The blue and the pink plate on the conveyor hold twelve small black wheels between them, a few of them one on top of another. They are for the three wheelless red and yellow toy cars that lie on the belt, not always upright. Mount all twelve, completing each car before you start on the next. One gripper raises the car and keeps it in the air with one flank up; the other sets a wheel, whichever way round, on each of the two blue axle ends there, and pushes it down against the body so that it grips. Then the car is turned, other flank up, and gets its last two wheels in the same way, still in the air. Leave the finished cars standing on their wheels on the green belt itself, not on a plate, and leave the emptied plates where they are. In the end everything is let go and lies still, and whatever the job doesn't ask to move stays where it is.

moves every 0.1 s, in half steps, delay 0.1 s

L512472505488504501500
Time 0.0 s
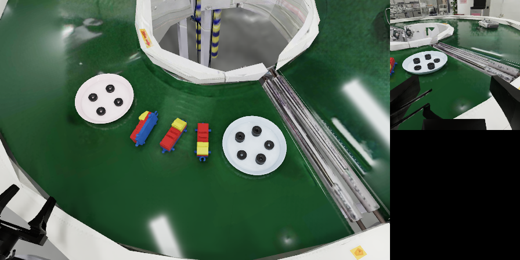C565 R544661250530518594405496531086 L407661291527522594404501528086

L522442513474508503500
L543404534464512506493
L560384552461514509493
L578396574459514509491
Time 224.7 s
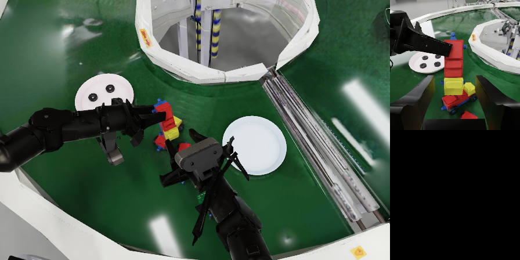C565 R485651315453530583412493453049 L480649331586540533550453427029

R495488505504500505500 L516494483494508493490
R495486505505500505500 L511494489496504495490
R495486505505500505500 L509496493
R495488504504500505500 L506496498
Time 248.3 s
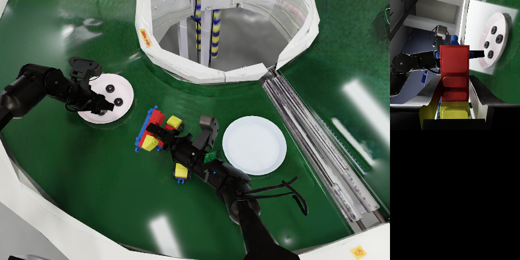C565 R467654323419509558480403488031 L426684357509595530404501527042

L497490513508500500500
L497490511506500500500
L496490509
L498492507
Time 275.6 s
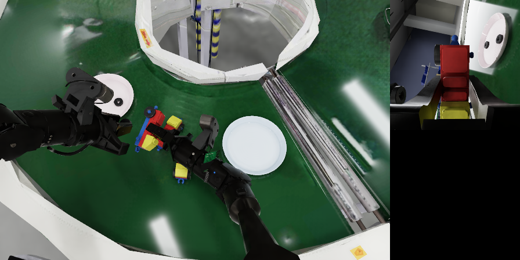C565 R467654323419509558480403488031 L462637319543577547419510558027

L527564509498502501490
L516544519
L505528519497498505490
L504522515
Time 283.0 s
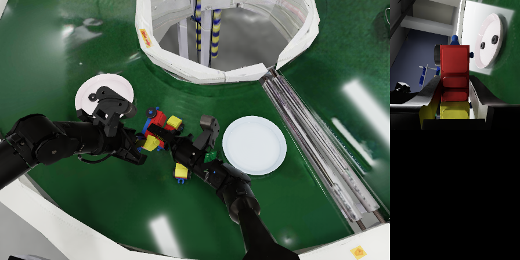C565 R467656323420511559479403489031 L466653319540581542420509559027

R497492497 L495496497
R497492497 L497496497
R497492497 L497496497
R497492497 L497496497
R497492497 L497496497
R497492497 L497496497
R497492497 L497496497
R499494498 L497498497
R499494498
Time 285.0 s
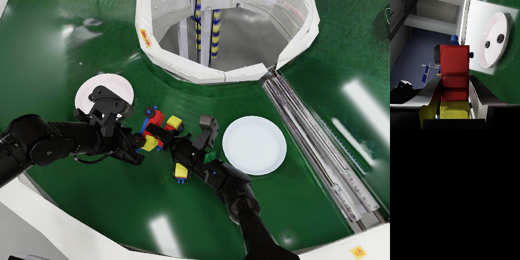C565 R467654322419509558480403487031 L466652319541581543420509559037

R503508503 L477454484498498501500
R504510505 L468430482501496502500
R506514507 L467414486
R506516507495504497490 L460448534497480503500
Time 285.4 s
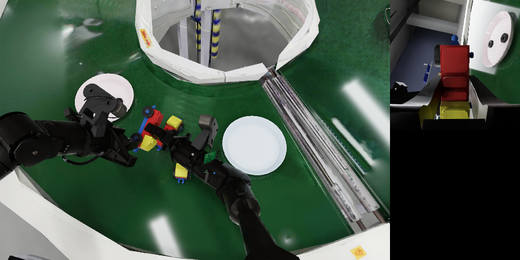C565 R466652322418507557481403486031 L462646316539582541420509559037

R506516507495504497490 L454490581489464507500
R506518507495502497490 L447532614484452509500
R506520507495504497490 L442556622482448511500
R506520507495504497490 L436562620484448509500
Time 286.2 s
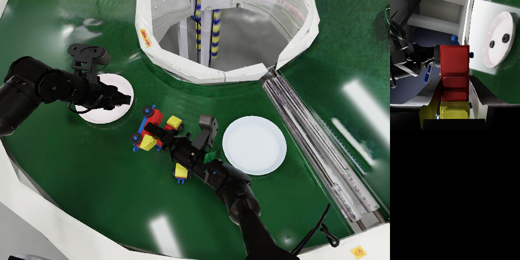C565 R466651322418507557482403486031 L445657348513590540401508515037

R506522507495504495490 L402558587490450509500
R506522507495504495490 L396558581492450508500
R507522509495504495490 L392558574492450510500
R507522509495504495490 L394554560492454510500
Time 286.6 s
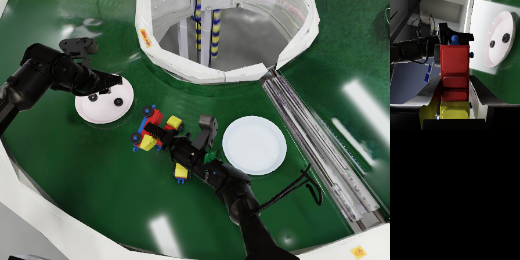C565 R466651322418507557482403486031 L430671363499594535401504487037

R506522507495504495490 L400546551494458510500
R506522507495504495490 L431532536500472508500
R507522509495504495490 L461520525507484504500
R507524509495504495490 L484496511507494502500
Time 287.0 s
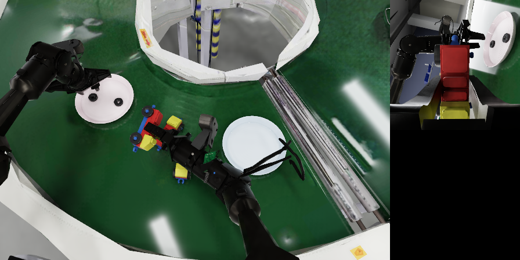C565 R466651322418507557482403486031 L416683371490595530405500468037

R507524509495504495490 L498480499
R507524509495504495490 L494474493
R507524509495504495490 L494474493
R507522509495504495490 L495470495
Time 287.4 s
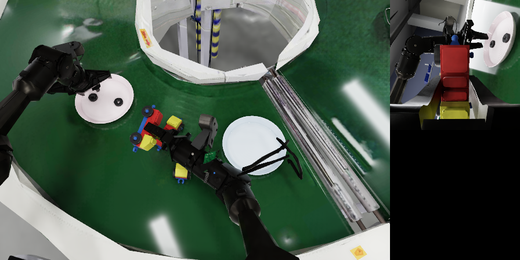C565 R466651322418507557482403486031 L416685372490595531406501467037

R506522507495504495490 L495468497
R506520507 L495472497
R504518505 L495482495
R504516505 L495488495
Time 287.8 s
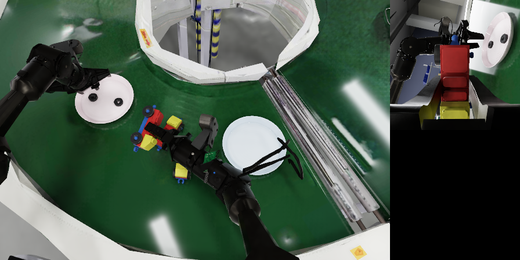C565 R467652322419508558481403486031 L416683372490594532406501466037

R504516505 L493490496
R504516505 L495490495
R504516505 L495490495
R504516505 L495490495
R503514503 L493490496
R502512501 L493490496
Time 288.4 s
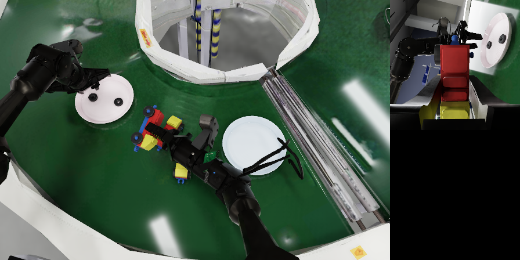C565 R467653322419509558480403487031 L416683372490594532406501466037

R501508502 L495490495
R501506502 L493490496
R501506502 L493490496
R500506500 L495490497
R500504500 L495488497
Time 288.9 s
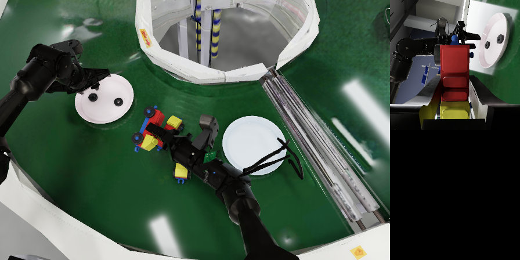C565 R467653322419509558480403488031 L416683372490594532406501466037

L493488498
L493488498
L495490497
L493490498
L493488498
L493488498
L495490497
L495490497
L493488498
L493488498
L493488498
L493490498
L493488498
L495490497
L495490497
L496490499
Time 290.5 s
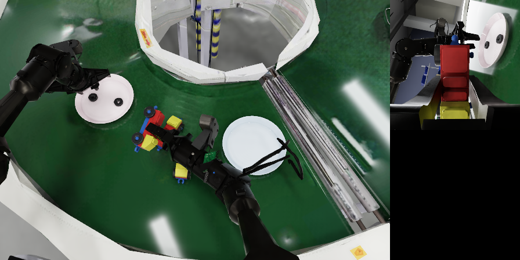C565 R467654323419510558480403488031 L416683372489594532406501466037

L495492497
L495492497
L497492497
L495492497
L497494497
L523466487502506499500
L550438478507514496500
L577406462511522495489
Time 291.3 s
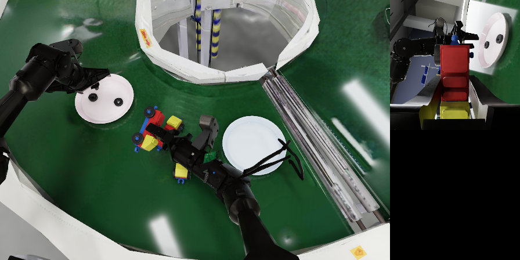C565 R467654322419510558480403488031 L417681371490594533406501467037

L591386454514526492489
L595382445516528491487
L593382439518528489492
L593390433518530489491
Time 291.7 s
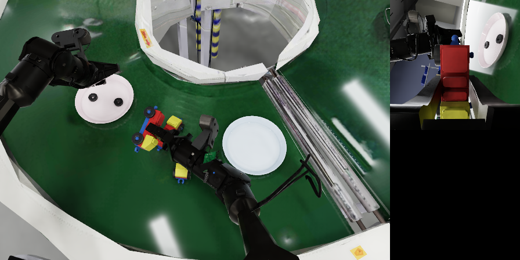C565 R467654322419510558480403488031 L432662365499590543402508481022

L596398426516532489494
L601412416512536490495
L605424409510538491500
L607438400507540494500
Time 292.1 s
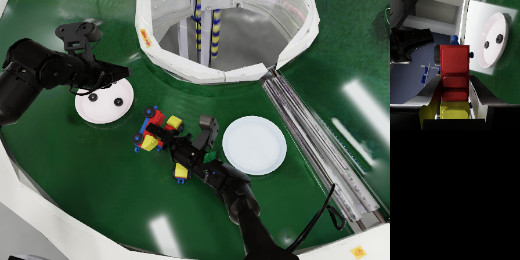C565 R467654322419510558480403488031 L448644352512586550401515499014

L606448394505542495500
L594476420507536494500
L584498450509528493500
L558528484503514495500
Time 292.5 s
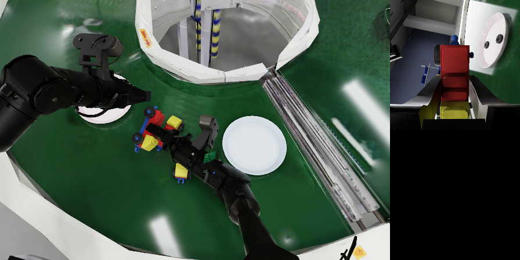C565 R467654322419510558480403488031 L464635336525584549404517521013

L541548505499506498500
L518538514498502501500
L508526512499500502500
L505512511
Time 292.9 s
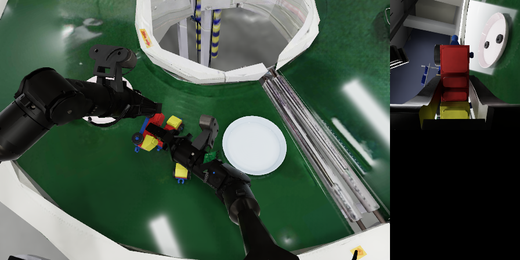C565 R467654322419510558480403488031 L469639334527584547405517524013

L505508511
L507508509
L507508509
L507508511
L507508509
L507508509
L507508509
L507508509
L507508511
L507508509
L505504509
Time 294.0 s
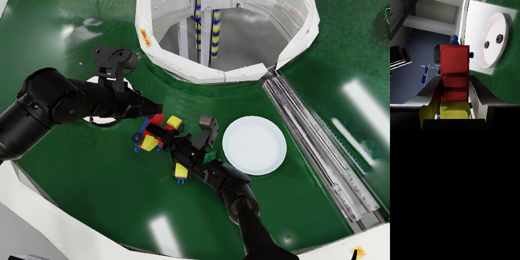C565 R467654322419510558480403488031 L469640334526584547404517524013

L504500507
L504500507
L504500507
L504500507
L504500507
L504500507
L504500507
L504500507
L504500505
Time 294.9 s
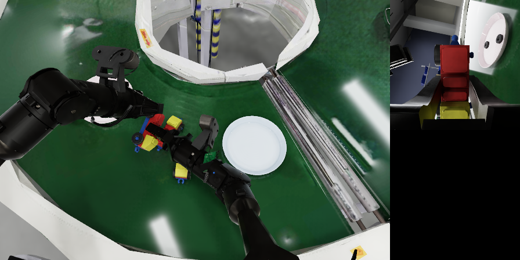C565 R467654322419510558480403488031 L469641334527584547404517524013

hold
L501498504
L501496504
L501496502
L501496502
L501496502
L501496502
L501496502
L501496502
L501502504
L503508503
L503508503
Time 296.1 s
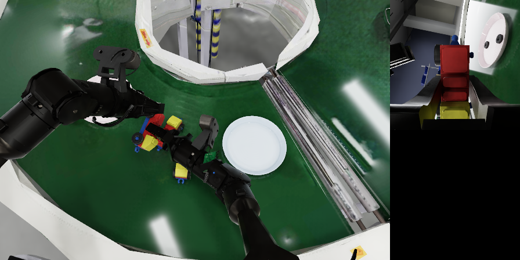C565 R467654322419510558480403488031 L470641335527584547405517525013

L502516501
L501518502
L501516502
L500512500
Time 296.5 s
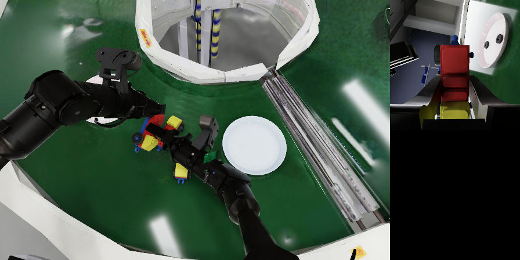C565 R467654322419510558480403488031 L470643335527584548405517525013

L498508501
L498506501
L498504501
L498504499
L498504499
L498504501
L498504501
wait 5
L500508500
L502512499
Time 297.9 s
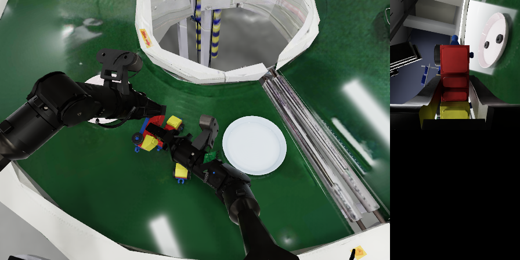C565 R467654322419510558480403488031 L470644335527584547405517525013

L502514501
L502516501
L502516501
L504516501
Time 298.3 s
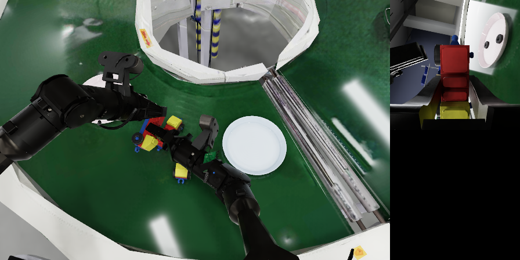C565 R467654322419510558480403488031 L470646336527584547404517524013

L505516503
L505514503
L504516501
L504518501
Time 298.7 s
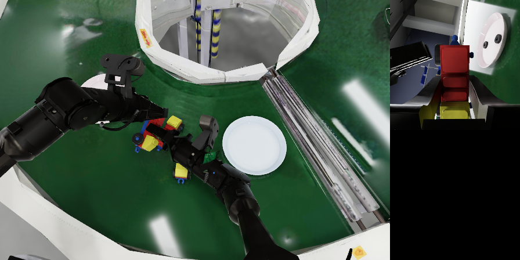C565 R467655323419510558479403489031 L471648336527584548405517524013

R500494500 L504516499
R499492498 L502512499
R499490498 L501510498
R499490498 L501508498
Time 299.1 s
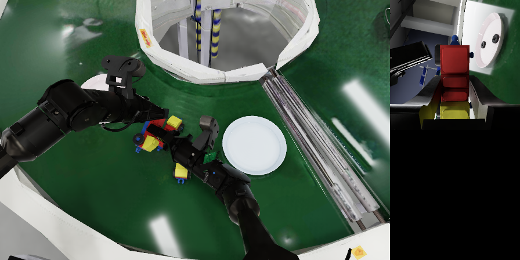C565 R467656323420511559479403490031 L471649336527583548405517524013

R499488498 L501508498
R499488498 L501508498
R498488499 L501508498
R499488498 L501508498
R499488498 L501508498
R499488498 L501508498
R498488499 L501506498
R498488501 L501506498
R500488500 L501506498
R500488500 L501504498
R498486499 L499504498
R498486499 L499504498
R498486501 L499504498
R498488499 L499504498
R498486499 L501504498
R498486499 L499504498
R498486501 L499504498
R498486501 L494480485
R498486499 L488454472496502501500
R498486499 L472430473494498502500
R500488500 L459406478496496501500
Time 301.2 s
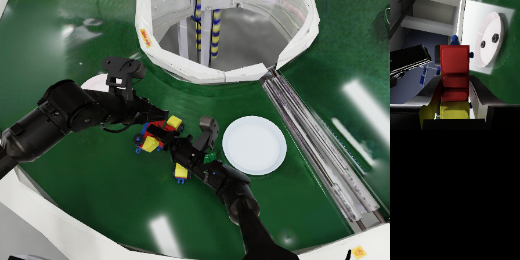C565 R467655322419511558480403490031 L469648334525585546404515523013

R500490500 L439448527497484503505
R501492502 L422504571496472507505
R501492502 L409550600492466510507
R501492502 L407570607492464510505
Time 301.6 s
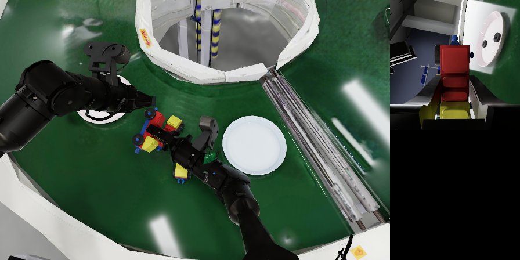C565 R467655322419510558480403489031 L462644340519587546402514515018

R501492502 L405568601494464508507
R501492502 L405556599497466505505
R501492502 L399552592499466502507
R501494502 L393552588499468502505
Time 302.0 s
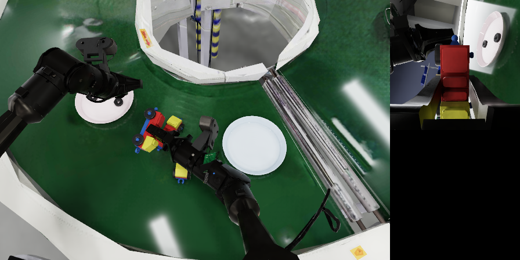C565 R467655322419510558480403489031 L446660356505591542400507495026

R501496502 L384554578497466505507
L380556568495466505505
L382552555495468505506
L387546548495472505500
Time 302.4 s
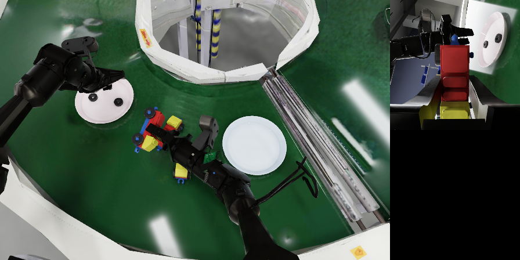C565 R467655322419510558480403489031 L428675368494593537403503477035

L421534528497480503500
L454526513499488502500
L481500499
L499482490500498500500
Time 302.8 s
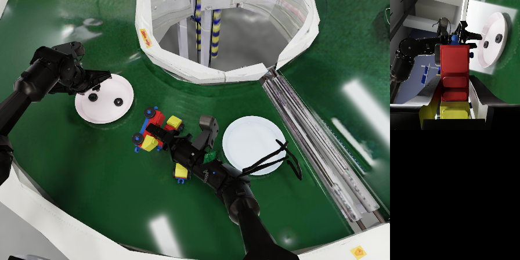C565 R467654323419510558480403489031 L415686373488594532406500467037

L499472490
L498468492
L498468492
L496468493
L496468493
L496468493
L496468493
L496468493
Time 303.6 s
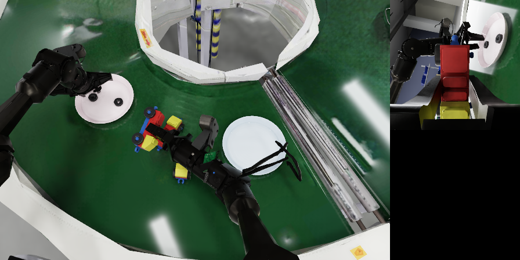C565 R467654323419510558480403488031 L416687372488594532406500467037

L498470494
L499478496
L500488500
L500494500
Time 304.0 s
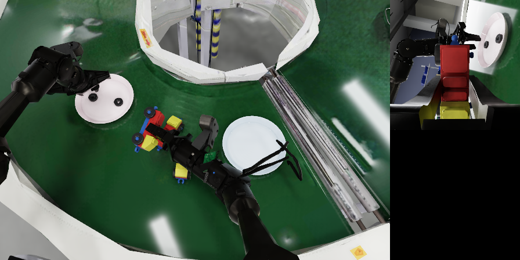C565 R467654323419510558480403488031 L415684371488594532406500466037

L500496500
L500494500
L500494500
L500496500
L500494500
L500494500
L500494500
L500494500
L500494500
L500496500
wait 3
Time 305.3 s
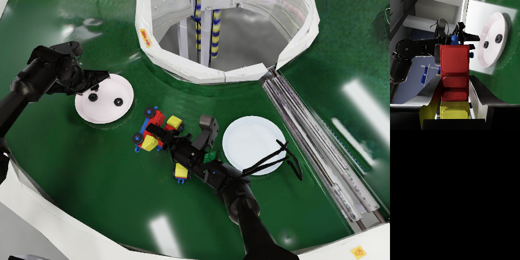C565 R467654323419510558480403489031 L415684371488594532406500466037

hold
R499500498524498483490 L500510500
R499502498546496464490 L502520501
R499502498575496440490 L502530501
R499504498592494427490 L502536501
R499504498604494417490 L501542502
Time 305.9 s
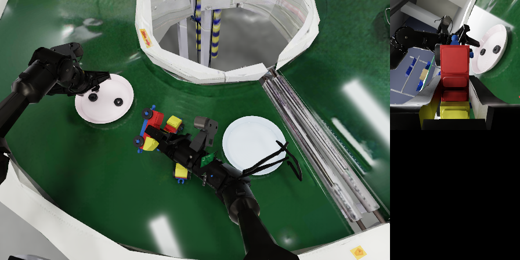C565 R467656322420511559461416463031 L415685371489594532406500466037

R499504498608492416490 L499544502
R499504498608492416490 L498536501
R499502498608494416490 L498526501
R501502498608494416490 L498518501
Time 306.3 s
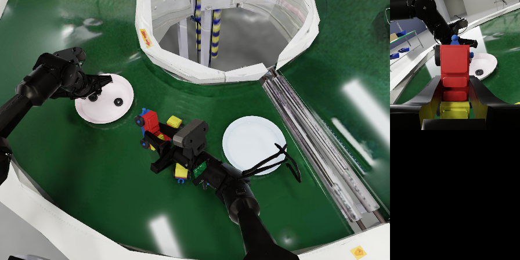C565 R467659323421514560438476425031 L416689371489594533406501466037

R501502498608494416490 L498516501
R499502498608494418490 L498516501
R499502496606494419490 L498516501
R499502496606492419490 L498516501
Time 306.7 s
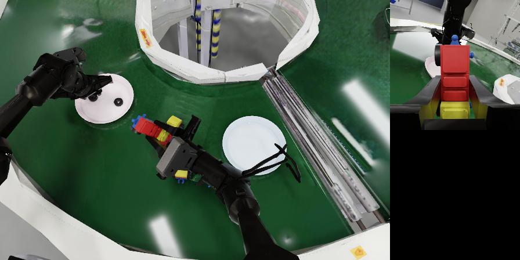C565 R470660325424513563451552430031 L416689371489594533406501466037

R499502496604492419490 L498516501
R498502494605492421490 L498516501
R498500494605494421490 L498516501
R498500494588494436490 L498514501
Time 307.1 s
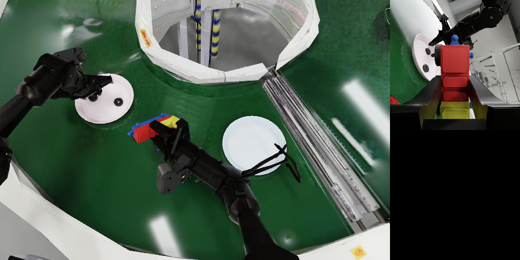C565 R471659327424510564491596475031 L416690371489594533406501466037

R499502496571496447490 L500508500
R499502496540496472490 L500504500
R499504496517498487490
R499504496
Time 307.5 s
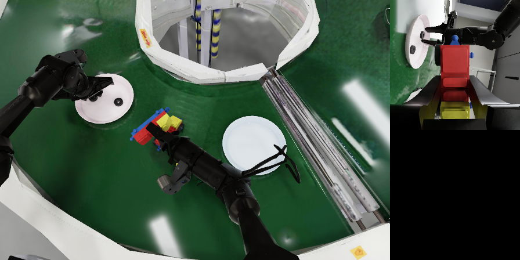C565 R471657328424507564519597513031 L415691371488594532406500466037

R499506496
R499506496
R499506496
R499506496
R499506496
R499506496
R499506496
R499506496
R499504496
R499504498
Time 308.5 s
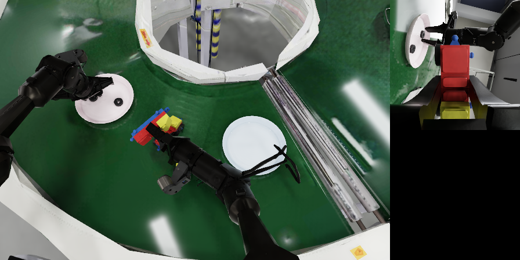C565 R471657328423507564520597514031 L415691371488594532406500466037

hold
hold
L500498500498502501463
L500498500498502501463
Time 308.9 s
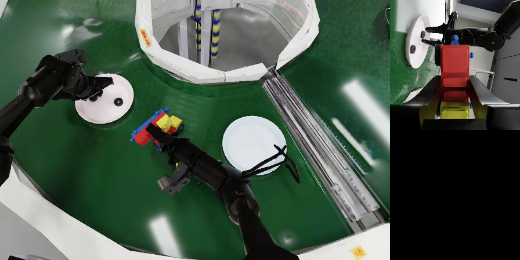C565 R471657328423507564520597514031 L415691371488594532406500466032

L500498500500502500474
L499496498500502500474
L499496498500500500474
L499496498
L501472496498500501490
L502448491496502499490
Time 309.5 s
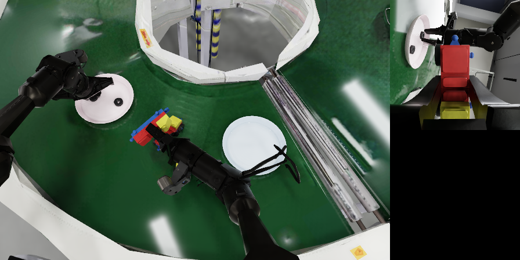C565 R471657328423506564520597514031 L415691371488594532406500466027

L527418484501508498490
L552396479507516494490
L579384470512522492490
L591382462514526492490
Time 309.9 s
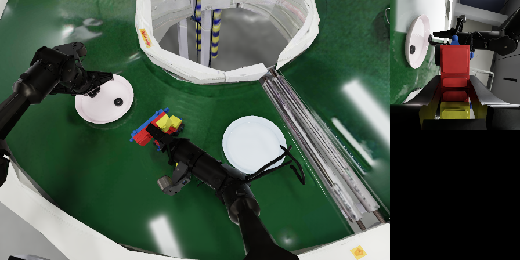C565 R471657328423506564519597514031 L420681369490594534405500470027

L595384455516528491490
L592386450516530489490
L592388441516532489490
L590394436514532490490
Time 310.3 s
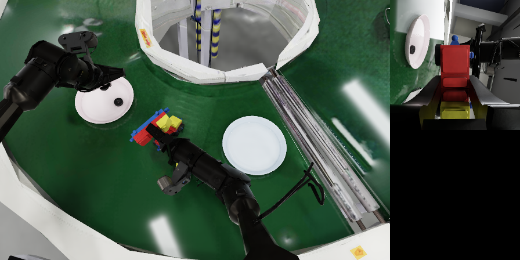C565 R471657328423506564519597514031 L436662363500590543401507486027

L594406426512534490490
L598416421510538491490
L589434425508534492490
L579452433507532494490
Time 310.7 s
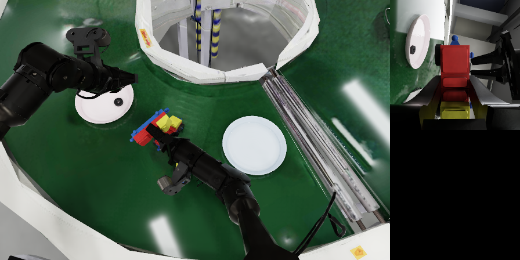C565 R471657328423507564519597513031 L451647351512587548401511505027

L570462439505528495490
L552476455503522495490
L551478453501522496490
L554476448501524496490
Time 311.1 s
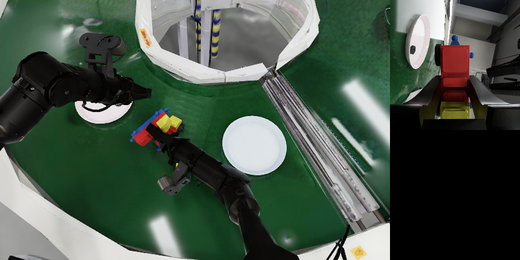C565 R471657328423507564519597513031 L461641342520585548403512519027

L559474442501526496490
L549476453503522495490
L550488472506518492490
L551498488508514490490
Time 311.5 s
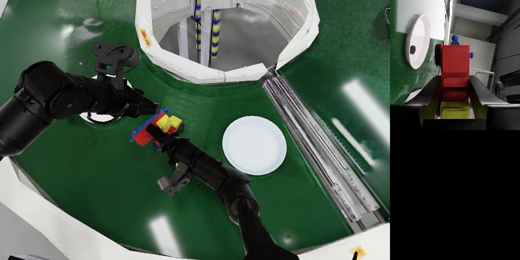C565 R471657328423507564519597513031 L469638333526585546405512530027

L549506497509512489490
L538512504506508490490
L527514509504506493490
L522512511502502493490
